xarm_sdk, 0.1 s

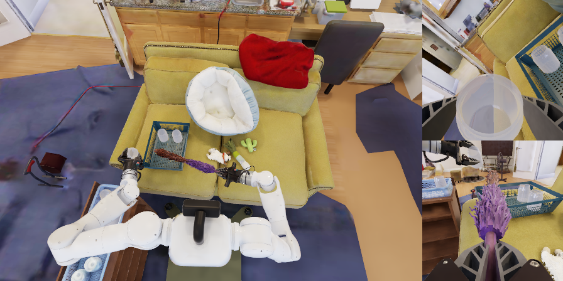R 375 -48 174, 28 89 -37, 95 -30 0, 5. L 445 443 238, 93 21 -30, -7 -71 -70, 64. Camera -109 -45 1403, 49 3 -87, 6 -100 0
right.set_servo_cartesian([375.0, -48.0, 174.3, -179.9, -68.5, 72.4])
right.set_gripper_position(49)
left.set_servo_cartesian([444.8, 442.9, 237.5, -113.3, -40.1, -62.0])
left.set_gripper_position(622)

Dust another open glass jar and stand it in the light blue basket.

right.set_servo_cartesian([403.5, 8.2, 161.3, -181.0, -68.6, 76.4])
right.set_gripper_position(0)
left.set_servo_cartesian([389.9, 480.5, 241.3, -124.1, -49.3, -47.3])
left.set_gripper_position(227)
